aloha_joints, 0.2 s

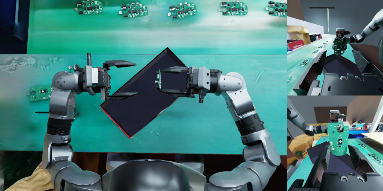R joints -24 -39 22 3 44 -4 64, 245 -24 145, 7 100 4, 100 -7 -2, 43. L joints -22 35 -4 1 -40 8 -78, 248 52 170, 5 -99 9, -100 -5 3, 66. Camera 154 -2 849, 8 4 -100, 0 -100 -4
[-0.378, 0.619, -0.062, 0.011, -0.695, 0.145, -1.369, 0.81, -0.414, -0.679, 0.389, 0.054, 0.775, -0.067, 1.121, 0.52]

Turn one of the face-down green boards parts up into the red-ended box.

[-0.407, 0.644, -0.121, 0.042, -0.754, 0.091, -1.363, 0.80, -0.441, -0.623, 0.402, 0.097, 0.779, -0.097, 1.148, 0.40]
